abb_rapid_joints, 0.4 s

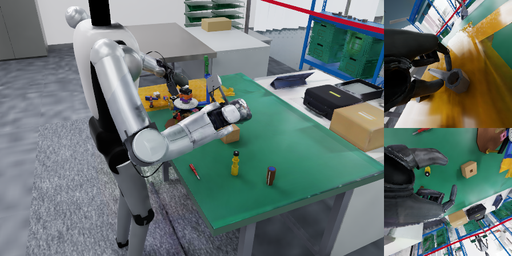R joints -8 -43 2 -99 -1 31 1, 399 -320 245, 13 71 -70, 98 -1 17, 49, tips 79 126 74, 41 142 146, 26 99 68, 2 107 72, -20 113 68. L joints -47 21 -49 -29 -58 -3 -15, 507 349 15, 9 15 -98, -84 54 0, 21, tips 48 -126 85, 6 -127 145, -8 -97 68, -29 -99 69, -49 -97 67. Camera -161 -1176 768, 38 77 -51, 90 -44 0
T_ROB_R: MoveAbsJ [-8.3,-43.1,2.0,-98.7,-1.1,31.4,0.6], vmax, fine, tool0;
T_ROB_R: g_MoveTo 48.8;
T_ROB_R: Set_thumb [79.4,126.5,73.6];
T_ROB_R: Set_index [41.2,141.6,146.4];
T_ROB_R: Set_middle [25.9,99.5,68.3];
T_ROB_R: Set_ring [1.6,106.8,71.6];
T_ROB_R: Set_little [-20.5,113.1,67.7];
T_ROB_L: MoveAbsJ [-46.7,20.5,-49.1,-28.8,-57.9,-3.4,-14.6], vmax, fine, tool0;
T_ROB_L: g_MoveTo 21.3;
T_ROB_L: Set_thumb [48.2,-126.2,84.6];
T_ROB_L: Set_index [6.5,-127.0,145.0];
T_ROB_L: Set_middle [-8.4,-96.6,67.7];
T_ROB_L: Set_ring [-29.4,-99.3,69.3];
T_ROB_L: Set_little [-49.2,-97.3,67.4];

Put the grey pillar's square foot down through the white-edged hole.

T_ROB_R: g_MoveTo 53.4;
T_ROB_R: Set_thumb [79.1,126.7,73.4];
T_ROB_R: Set_index [41.2,141.4,146.3];
T_ROB_R: Set_middle [25.9,99.4,68.5];
T_ROB_R: Set_ring [1.6,106.9,71.4];
T_ROB_L: MoveAbsJ [-42.1,31.4,-44.8,-56.2,-52.5,-18.5,-9.3], vmax, fine, tool0;
T_ROB_L: g_MoveTo 0.0;
T_ROB_L: Set_thumb [48.2,-126.2,84.5];
T_ROB_L: Set_index [6.5,-126.8,144.9];
T_ROB_L: Set_little [-49.2,-97.4,67.3];
